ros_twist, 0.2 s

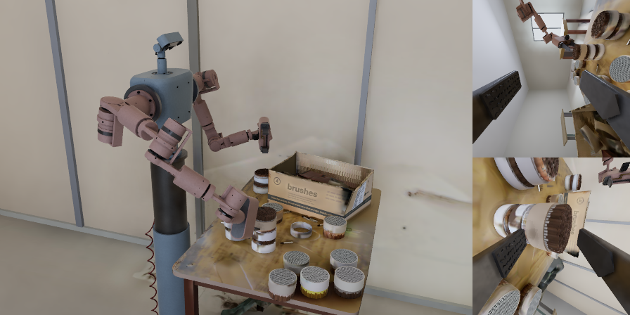R 506 -234 157, 8 89 -46, 4 45 89, 71. L 404 204 313, 32 -95 0, 0 0 -100, 82. Camera 941 -1679 953, -32 88 -34, 94 34 0

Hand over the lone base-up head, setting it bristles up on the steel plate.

right_twist: {linear: {x: -0.008, y: -0.079, z: 0.036}, angular: {x: 0.01, y: 0.00, z: 0.01}}
right_gripper: {position: 0.071}
left_twist: {linear: {x: 0.000, y: 0.000, z: 0.000}, angular: {x: 0.00, y: 0.00, z: 0.00}}
left_gripper: {position: 0.082}
